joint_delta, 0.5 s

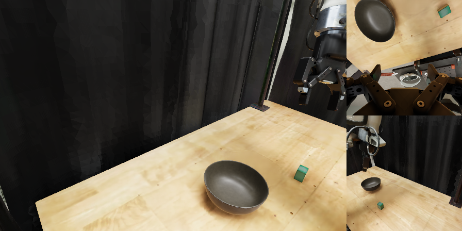R joints -2 -5 -3 -132 18 111 9, 432 31 281, -22 32 -92, -42 -88 -20, 87. Camera 267 573 484, 71 -52 -47, -57 -82 5

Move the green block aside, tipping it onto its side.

R449638452550572489489500
